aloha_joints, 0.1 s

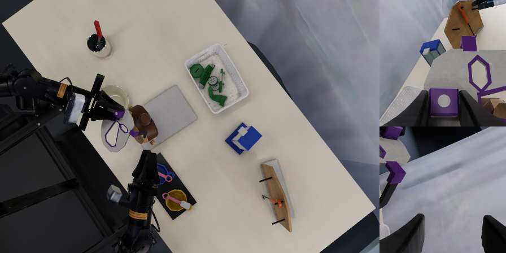R joints 20 51 -29 -53 -34 -17, 241 -102 372, 70 71 5, 23 -30 93, 44. L joints -28 60 -46 -64 25 96, 239 46 337, 54 -78 -32, -81 -37 -45, 22. Camera 348 -131 1175, 3 3 -100, 80 -60 0
[-0.482, 1.048, -0.802, -1.110, 0.441, 1.681, 0.22, 0.353, 0.892, -0.512, -0.925, -0.586, -0.290, 0.45]

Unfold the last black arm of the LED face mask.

[-0.671, 1.061, -0.731, -1.080, 0.172, 1.817, 0.00, 0.353, 0.892, -0.512, -0.925, -0.586, -0.290, 0.45]
